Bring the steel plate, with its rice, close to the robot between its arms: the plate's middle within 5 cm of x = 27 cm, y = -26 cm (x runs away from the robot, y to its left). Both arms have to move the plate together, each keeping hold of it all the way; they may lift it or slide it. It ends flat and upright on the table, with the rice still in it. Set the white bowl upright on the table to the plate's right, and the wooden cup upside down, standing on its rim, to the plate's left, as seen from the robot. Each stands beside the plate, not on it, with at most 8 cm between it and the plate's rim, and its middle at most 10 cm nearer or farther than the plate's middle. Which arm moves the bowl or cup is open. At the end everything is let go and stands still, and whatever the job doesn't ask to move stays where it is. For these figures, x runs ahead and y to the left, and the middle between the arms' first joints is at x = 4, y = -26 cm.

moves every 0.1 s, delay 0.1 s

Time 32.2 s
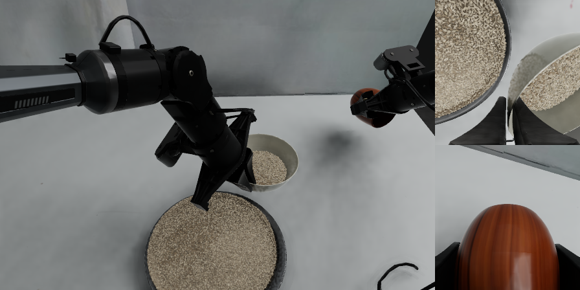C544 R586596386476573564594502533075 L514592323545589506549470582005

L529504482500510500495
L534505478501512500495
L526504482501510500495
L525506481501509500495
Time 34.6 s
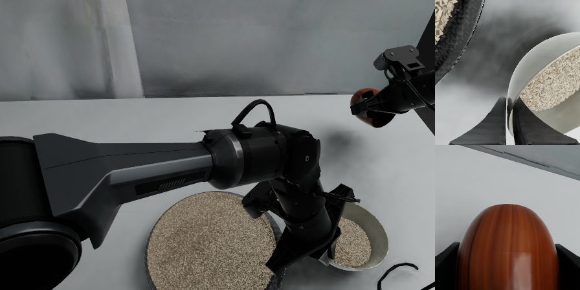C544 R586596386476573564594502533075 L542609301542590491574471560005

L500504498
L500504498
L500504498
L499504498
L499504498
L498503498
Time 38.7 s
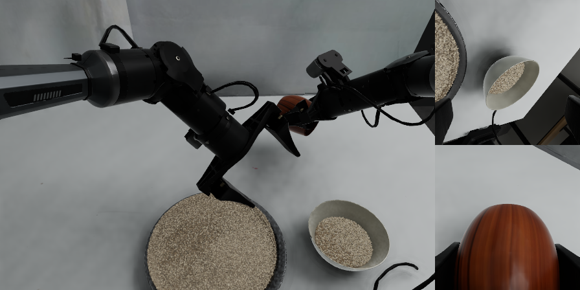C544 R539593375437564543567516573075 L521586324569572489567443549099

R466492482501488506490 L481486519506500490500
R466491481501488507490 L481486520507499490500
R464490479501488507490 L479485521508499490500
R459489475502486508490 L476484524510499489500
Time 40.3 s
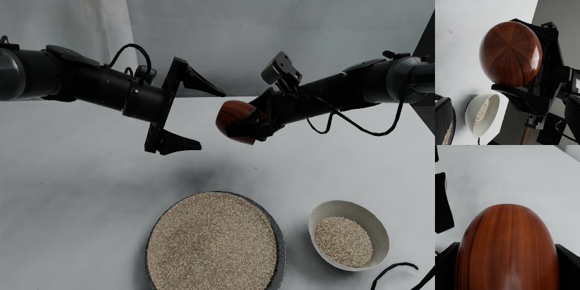C544 R508583358414548520532520592075 L497576348588546514542413526099

R493496492500497503490 L491497507503497498500
R493496492500497503490 L490497507503497498500
R493496492500497503490 L491497506503497498500
R494497492500498503490 L493498504502498499500
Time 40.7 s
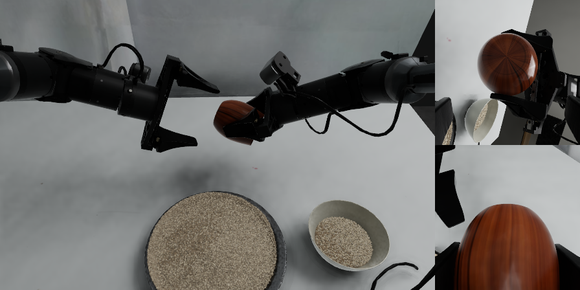C544 R507583357414547519531520593075 L494576350588544517540411524099

R495497493500498502490 L496498502
R495497494 L497498501
R496497494 L497498501
R496497495 L497498501
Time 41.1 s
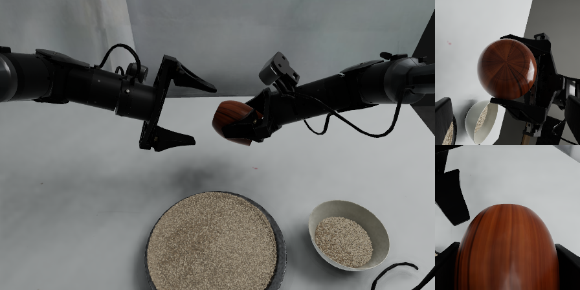C544 R507583357413546518530520593075 L494576350588544518539411523099

R497498495 L498499501
R498499497
R499499498
hold
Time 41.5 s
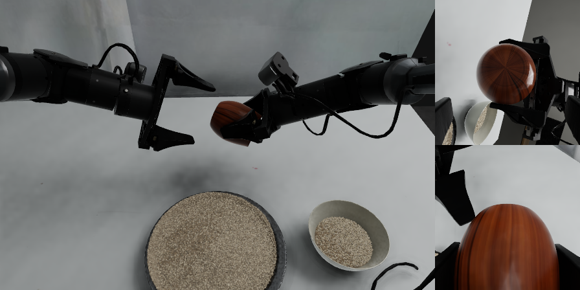C544 R506582356412545517529521593075 L493575350588543519539411523099

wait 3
L512506504
L523511508
L522511508
L525513507
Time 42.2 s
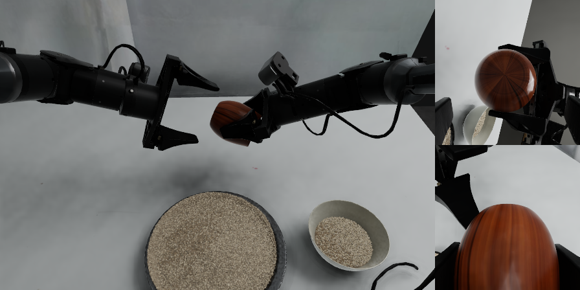C544 R506582356412545517529521593075 L496577352588543520539411523099

L524512507
L522511507
L520510505
L518509504
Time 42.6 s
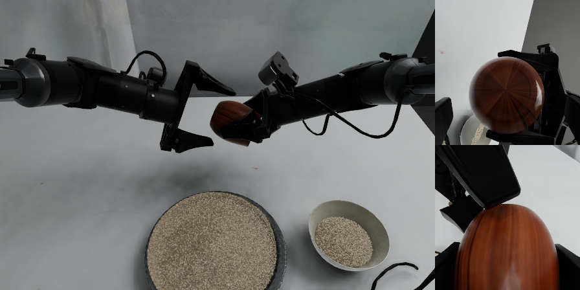C544 R506582356412545517529521593075 L502580354588543520539411523099

L516508504
L514507503
L511506502
L510505502
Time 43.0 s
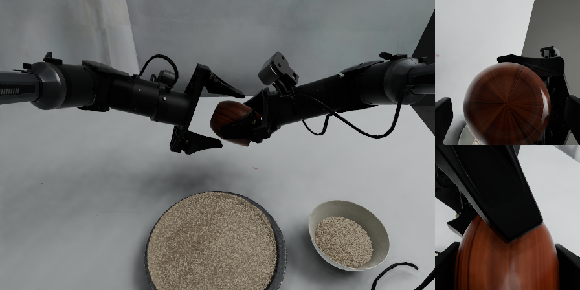C544 R506582356412545517529521593075 L506582355588544520539411523099

L511505502
L512506502
L511506501
L508505501
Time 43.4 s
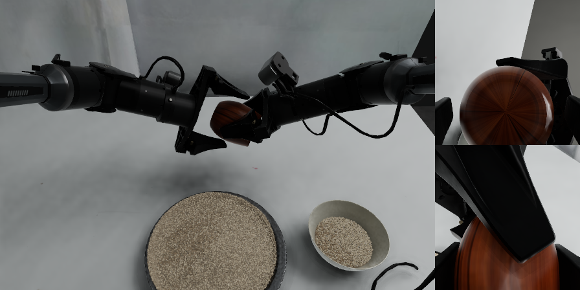C544 R506582356412545517529521593075 L508583355588544520539411523099

L506503501
L505502501499500499460
L504503500499500499460
L504503500499500499460
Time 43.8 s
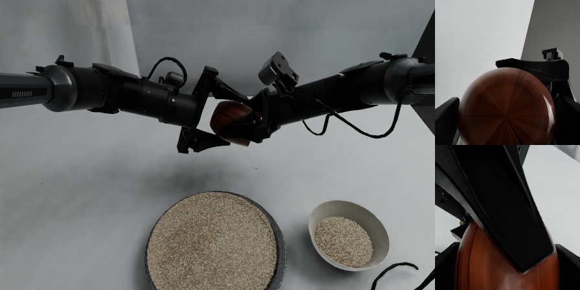C544 R506582356412545517529521593075 L509584355588543520539411523080

L504501500500501499460
L504501500500500500460
L503501499499500500460
R498501499 L503501499
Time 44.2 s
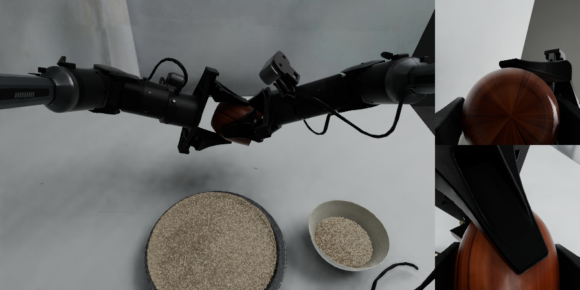C544 R506582356413545518529520593075 L509584356588543520539411523075

R498501499 L503501499
R498501499 L502501499
R498501498 L502501499
R498500498
R498500499
R498500499
R498500499
R498500499
R498500498
R498500499
R498500499
R498500499
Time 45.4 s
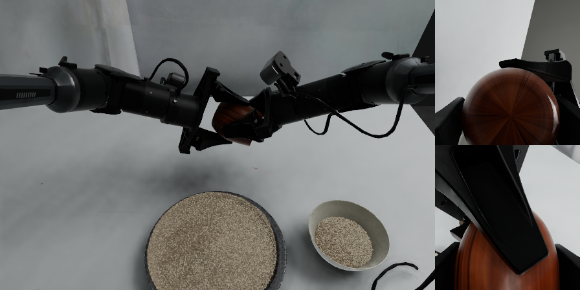C544 R507582356413545518530521593075 L509584356588543520539411523075

R498500499
R498499499
R498499499500499501526
R498499499500499501526
R499499499500499500521
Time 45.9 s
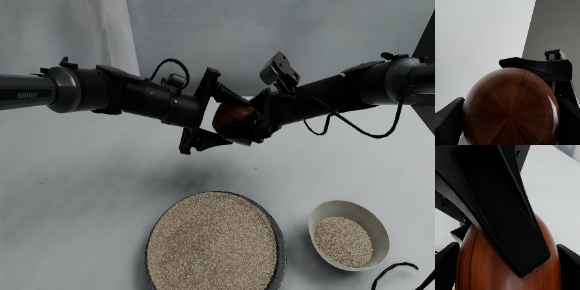C544 R505582355412545516528521594088 L511585355588544519539411525075

R508502507501503499500 L494497503503501500490
R512503510501504499500 L491494505504500500490
R511504509501504499500 L493495504503500499490
R510503508500504499500 L494495503
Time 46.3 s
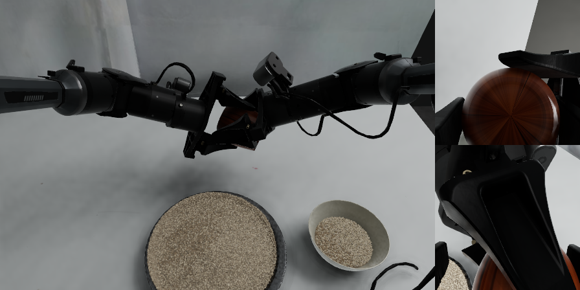C544 R503581354411544514525521594100 L511586355588544519539411525075

R520497504500503499500 L496496501
R530490498 L499497499
R530488495 L500498498
R532484489500500499500 L489499494505502504490
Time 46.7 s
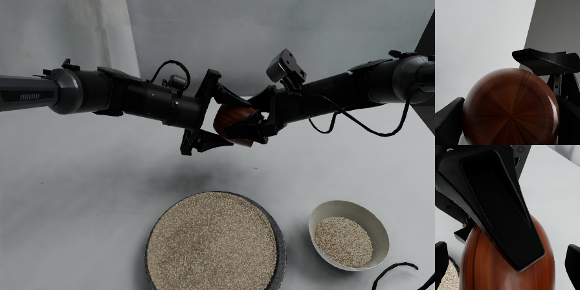C544 R510580356412544518530521593100 L510585356588543520538411524075

R533482486 L477499491509503508490
R532483485500500499500 L472501490511503510490
R524487487 L466504488513504512490
R516491489 L461506486515504514490
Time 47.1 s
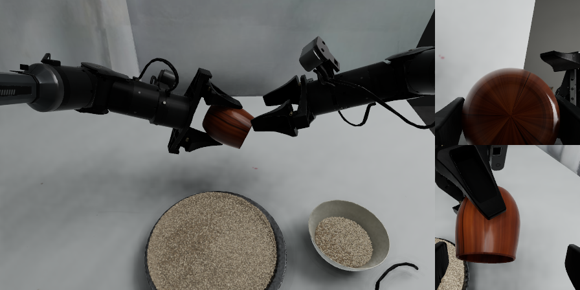C544 R521574354413544521532519593100 L504583353586546521544411514075

R508495491 L469507489512503512490
R503497492 L468508488512504513490
R501499493 L465509485513505515490
R500499493 L472509487511504513490
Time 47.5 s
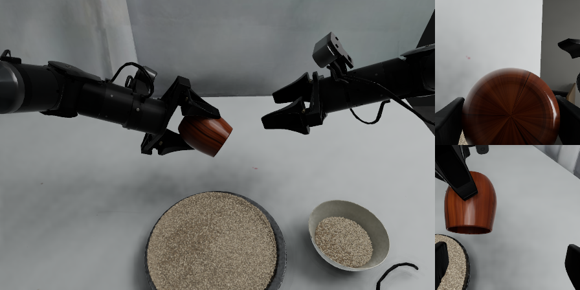C544 R524573354413544521532518593100 L493583348581553523555416500075

R500499493 L471512485512505514490
R500499493 L468514483513506515490
R500499495 L467517478515509518490
R500499497 L467518477516510519490
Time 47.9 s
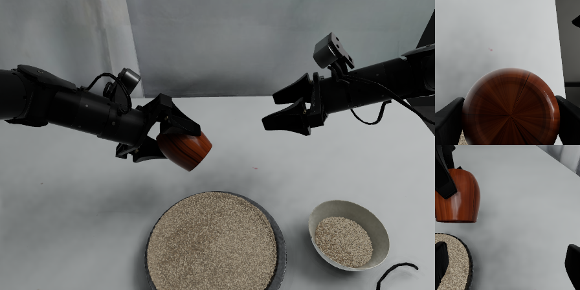C544 R524573352413544520531519593100 L484584341576561525565426484075

L468519476516510519490
L469520476515511519490
L469520476514512519490
L470520475514512519490
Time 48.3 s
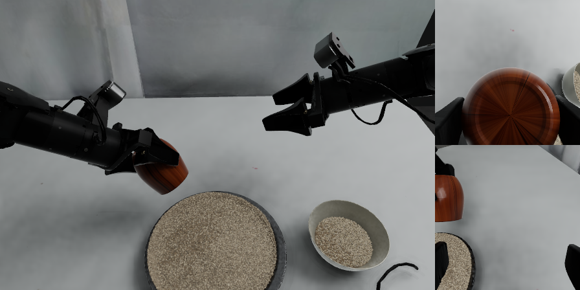C544 R524572352413545519530520593100 L475588332567569526574443463075

L470520474514513519490
L470520474514513519490
L470520474513513519490
L470520473513514518490
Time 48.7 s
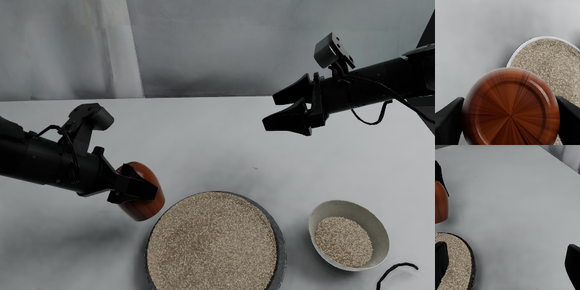C544 R524572352413545519530520593100 L466593322558577527575464444075

L471520473512514518490
L472521472512515518490
L480515483508510513490
L483517486507509512490
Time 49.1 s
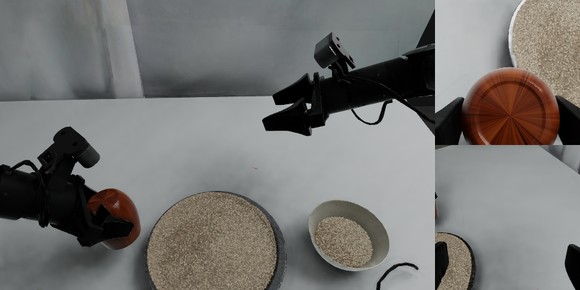C544 R524572352413545519530520593100 L459598313549582529568484429075

L485518487506508511490
L487516489505507509490
L490517493503505507490
L492517496502502505490
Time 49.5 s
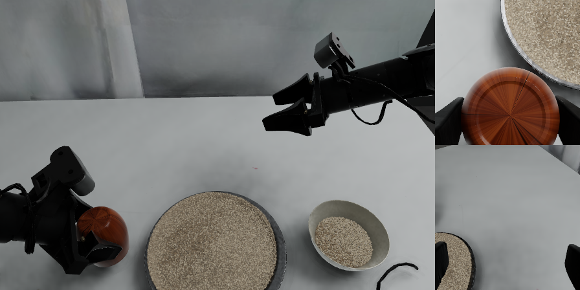C544 R524572352413545519530520593100 L455602308545585529561495421075

L493518498502501504490
L493518497501500503490
L494516498
L495515498499499503490
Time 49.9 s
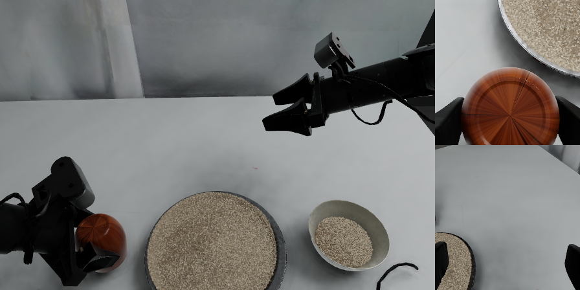C544 R524572352413545519530520593100 L454605307544584531559500419075

L495515499498498503490
L494516498497498503490
L494517497497499503490
L495514497497499502490
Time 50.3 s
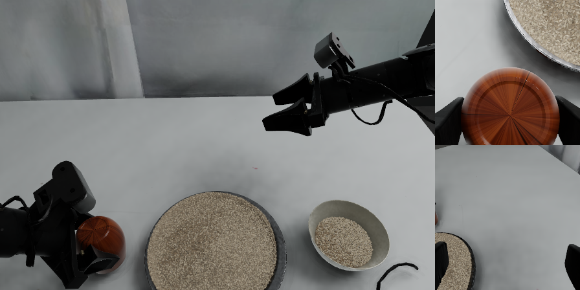C544 R524572352413545519530520593100 L453607307542585532560501420075

L496512497498499502490
L496509498498498502490
L496509498498498502490
L496508497497499502490
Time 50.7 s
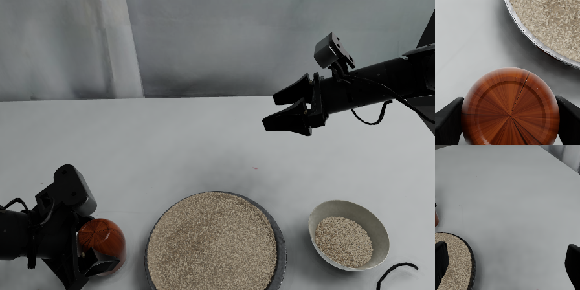C544 R524572352413545519530520593100 L453608307542585532559501420075

L496508497497499502490
L497507497
L498505498
L499503499
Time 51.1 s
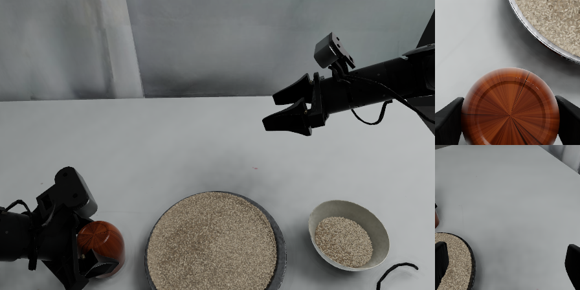C544 R524572352413545519530520593100 L452610307541586531560501420075

L499502499
L499502499
L500502499
L500502499
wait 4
L500501499500500500525
L500501499500500500525
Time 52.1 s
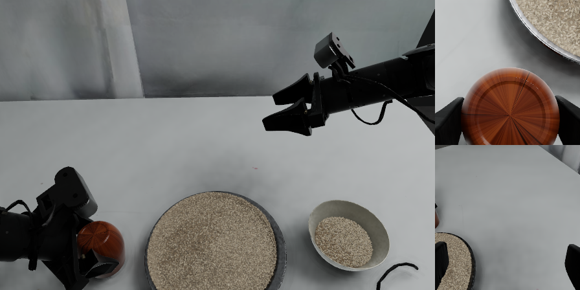C544 R524572352413545519530520593100 L452610307540586531560500420077

L500501499500500500520
L501497501
L502496502
L502496502
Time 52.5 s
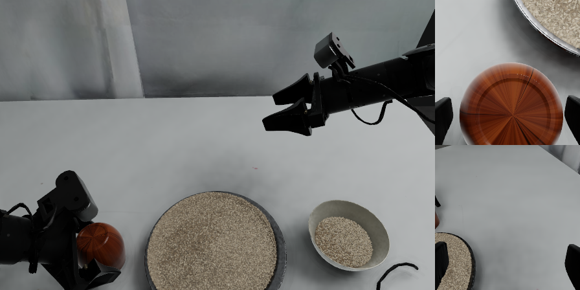C544 R524572352413545519530520593100 L452611306539587530561500421099

L501496502
L496481498501501498500
L492465494502501496500
L483456488501501498500
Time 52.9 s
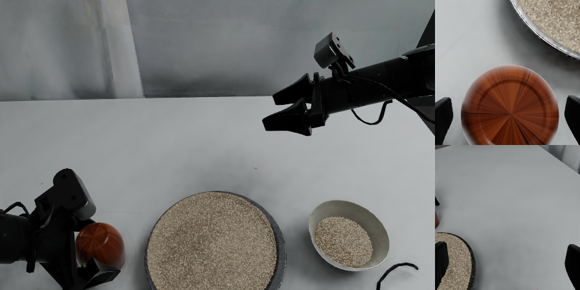C544 R524572352413545519530520593100 L451608306541586531560500420099

L476453483
L478464484498500502500
L482475486498499503500
L489487492498499502500
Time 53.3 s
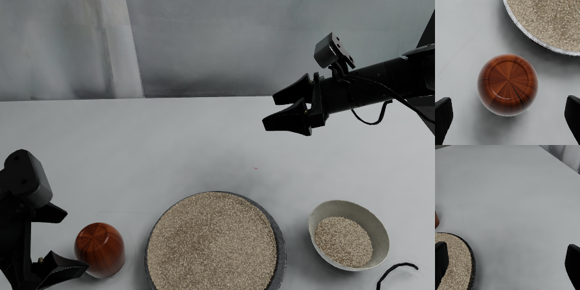C544 R524572352413545519530520593100 L445595301542585531559500419099

L493493498
L496496501
L497496503
L497496503
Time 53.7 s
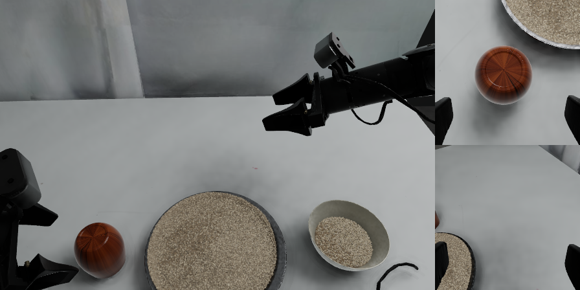C544 R524572352413545519530520593100 L444593299541586530559499419099

L498496503
L498497502
L499498501
hold
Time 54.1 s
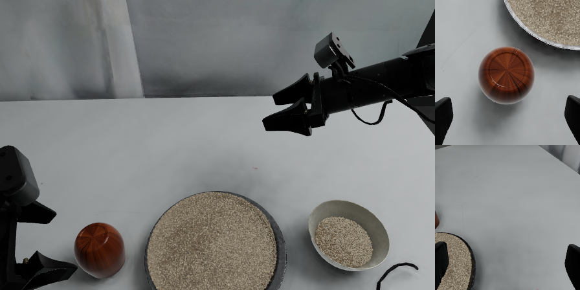C544 R524572352413545519530520593100 L444593300541586530560500420099

hold
hold
hold
hold
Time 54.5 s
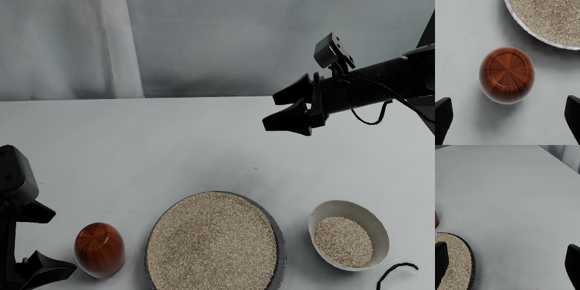C544 R524572352413545519530520593100 L443592300541586530560500420099

hold
hold
hold
hold
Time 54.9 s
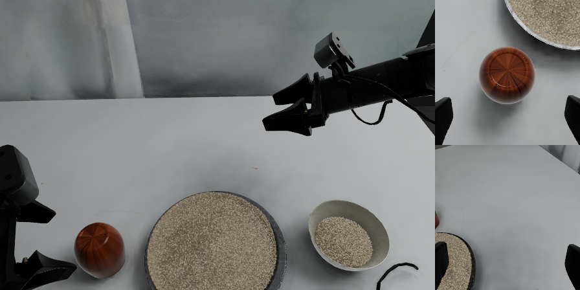C544 R524572352413545519530520593100 L443592300541586531560500420099

hold
hold
hold
hold
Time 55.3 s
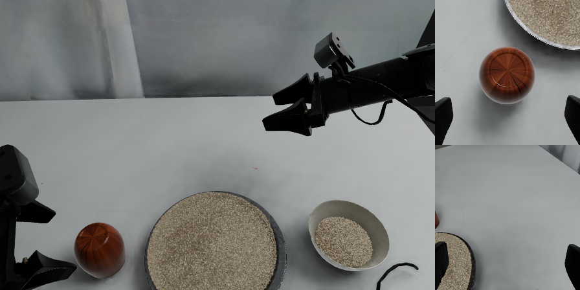C544 R524572352413545519530520593100 L443592300541586531560500420099

hold
hold
hold
hold
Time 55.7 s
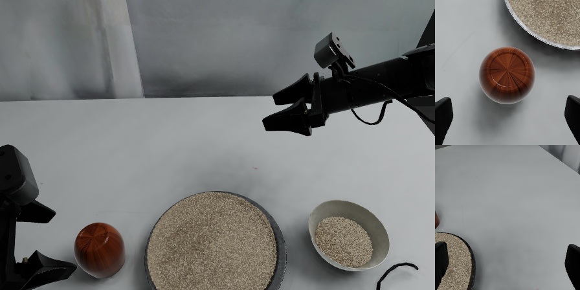C544 R524572352413545519530520593100 L443592300541586531560500420099

done
